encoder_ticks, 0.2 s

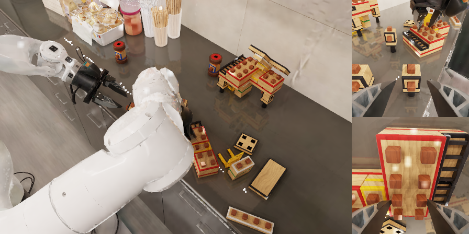R joints 25 -75 -43 -86 5 5 59, 527 -100 63, 36 -20 -91, 47 88 0, 45. L joints 14 -8 7 -113 -68 9 -25, 431 145 96, 46 -74 -49, -85 -53 0, 43. Camera 133 -458 807, 42 46 -78, 74 -67 0
2338,1191,1557,1071,2107,2101,2715,45,2204,1959,2126,761,1277,2150,1769,43

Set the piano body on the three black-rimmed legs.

2336,1191,1557,1076,2111,2093,2715,0,2204,1959,2126,761,1277,2150,1769,44
